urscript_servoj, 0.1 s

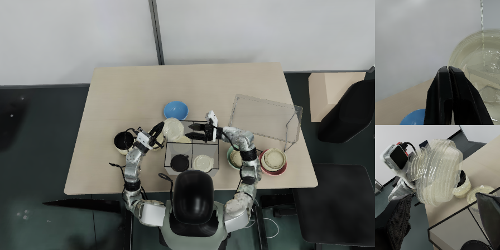R joints -72 -36 8 12 84 69 26, 316 29 275, 12 99 -10, 83 -15 -53, 65. L joints -26 35 22 -25 -40 30 -29, 340 141 281, 75 -58 30, -58 -81 -12, 2. Camera -122 11 1078, 50 3 -86, 5 -100 -1
servoj([-1.2490, -0.6276, 0.1469, 0.2101, 1.4667, 1.2090, 0.4610]) # right
rq_move(52) # right
servoj([-0.4558, 0.6120, 0.3794, -0.4449, -0.7036, 0.5233, -0.5116]) # left
rq_move(249) # left

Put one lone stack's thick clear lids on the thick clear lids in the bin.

servoj([-1.2592, -0.5880, 0.1442, 0.1969, 1.4926, 1.2066, 0.3905]) # right
rq_move(51) # right
servoj([-0.4391, 0.6076, 0.3843, -0.4879, -0.6891, 0.5255, -0.4779]) # left
rq_move(255) # left
